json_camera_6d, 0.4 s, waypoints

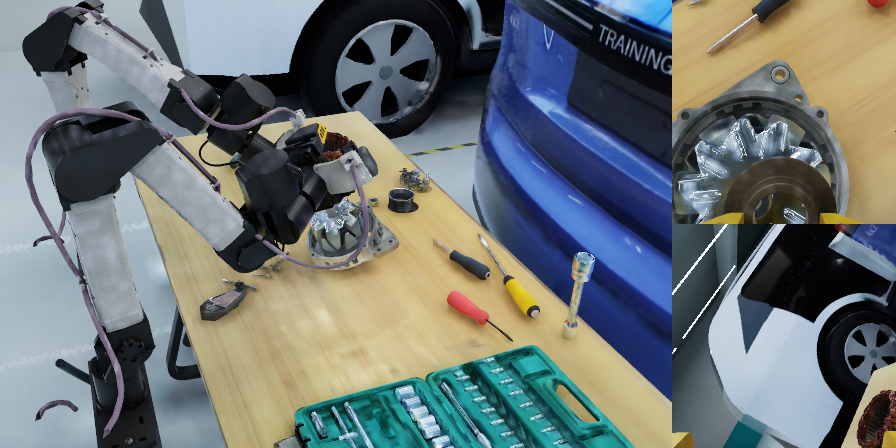R -6 -116 1128, 37 -65 66, 51 74 44, 59. L -43 -62 1250, 80 52 30, -14 65 -74, 23. Camera 759, 0 -86 -52
{"right": {"position": [-0.006, -0.116, 1.128], "rotation": [0.774, -0.182, -0.606, 0.515, 0.738, 0.437], "gripper": 0.059}, "left": {"position": [-0.043, -0.062, 1.250], "rotation": [0.580, -0.554, -0.597, -0.142, 0.653, -0.744], "gripper": 0.023}}

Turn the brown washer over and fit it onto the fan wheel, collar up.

{"right": {"position": [-0.007, -0.116, 1.128], "rotation": [0.775, -0.183, -0.605, 0.515, 0.737, 0.437], "gripper": 0.060}, "left": {"position": [-0.044, -0.064, 1.260], "rotation": [0.586, -0.544, -0.601, -0.115, 0.678, -0.726], "gripper": 0.010}}
